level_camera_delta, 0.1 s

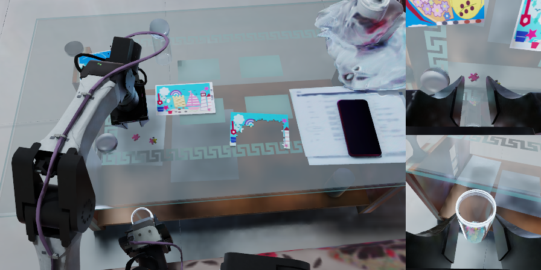R -148 833 226, -33 13 94, 94 -3 33, 51. L -182 751 458, -7 94 34, 99 1 16, 34. Camera 794, -1 87 49, 100 1 0

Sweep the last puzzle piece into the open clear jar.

R500500500500500500489 L497515502498500501501
